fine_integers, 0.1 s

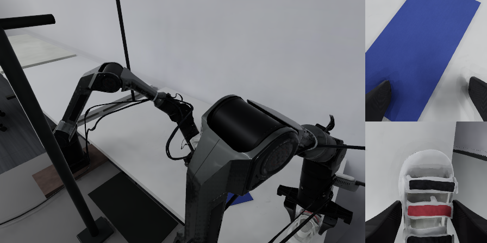R 260 -436 84, -1 -19 -98, 2 -98 19, 53. L 297 -116 16, -3 -62 -79, -100 3 1, 88. Camera -138 -383 569, 61 54 -57, 66 -75 0
25977,-43642,8351,29464,291,-138,5337,29694,-11628,1629,18043,-18562,6182,8840

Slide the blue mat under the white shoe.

26004,-43646,8376,29466,288,-121,1376,28934,-10019,14,18236,-18492,5508,8797
